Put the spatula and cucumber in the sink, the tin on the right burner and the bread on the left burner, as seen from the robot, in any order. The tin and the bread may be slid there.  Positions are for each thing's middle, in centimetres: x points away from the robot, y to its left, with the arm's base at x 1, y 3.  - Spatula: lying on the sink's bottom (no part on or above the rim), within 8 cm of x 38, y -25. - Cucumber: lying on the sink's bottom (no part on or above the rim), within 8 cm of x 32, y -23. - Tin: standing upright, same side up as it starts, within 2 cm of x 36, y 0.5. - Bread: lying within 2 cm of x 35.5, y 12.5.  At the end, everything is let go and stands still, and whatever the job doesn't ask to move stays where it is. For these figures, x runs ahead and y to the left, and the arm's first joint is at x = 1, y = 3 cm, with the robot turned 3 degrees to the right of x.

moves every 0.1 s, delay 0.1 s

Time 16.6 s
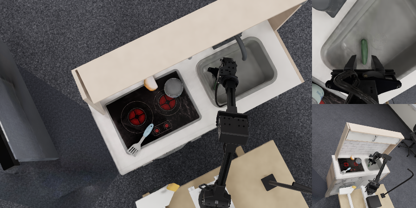C583 R557856316500600500594500465035

R467476499502508499500
R459487497500505500500
R456493496499504500500
R461495497500505499500
R465497496500504499500
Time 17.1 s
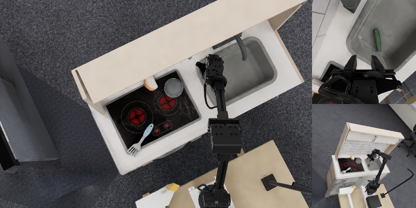C583 R543847316499600503585502448035

R471498496499503500500
R479497497
R483497498500501499500
R485497498
R485497498500500499500
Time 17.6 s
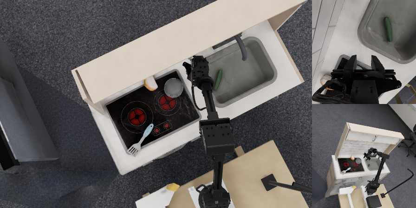C583 R533847315499600502581502442035

R487498498
R488498498500500500500
R489498498
R489498498499500499500
R490498498
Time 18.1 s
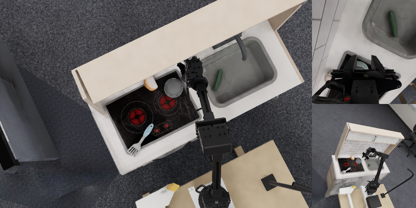C583 R529847314499600502580502439035

R492497499
R495497499
R497498499
R497498499
R496497499
R497498499
R498499499
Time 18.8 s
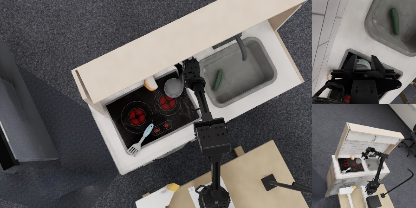C583 R527847314499600501579502439035

hold
hold
hold
hold
R494506501500500500521
R488512501500500500521
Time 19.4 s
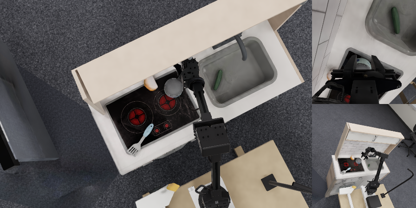C583 R526847314499600501579501439040

R490521501501500500510
R495529498
R497523495
R496514492
R491507487
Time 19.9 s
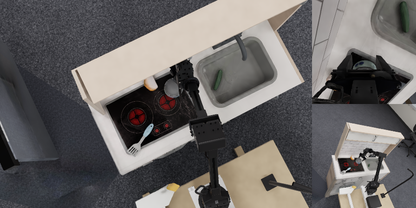C583 R523853314499600502579502439055

R488505482
R489503485
R490499489
R493499490
R494500491
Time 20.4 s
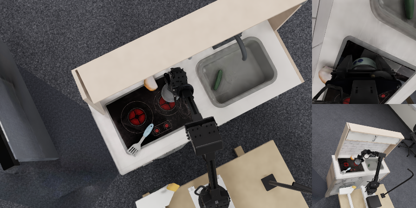C583 R519856307500600500579500439055

R494500493
R495500494
R495500494
R496500493
R496500493
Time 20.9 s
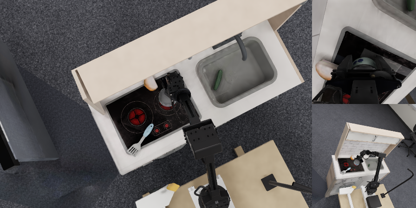C583 R516856303500600500579500439055

R497501496
R498500499
hold
hold
hold
R503496505
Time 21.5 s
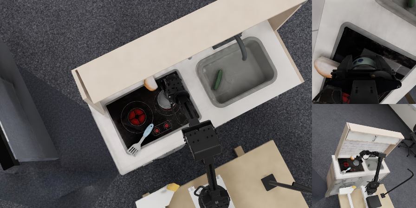C583 R515856302500600500579500439055

R506493508
R506486507
R504480505
R500480498
R496482492
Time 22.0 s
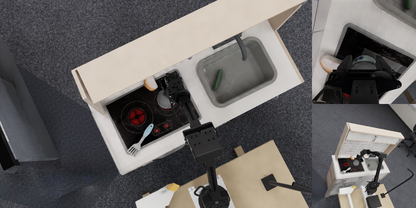C583 R515851303499600501579501439055

R489487481500499500500
R485494471
R479497467499497500500
R478498468500496500500
R485499480
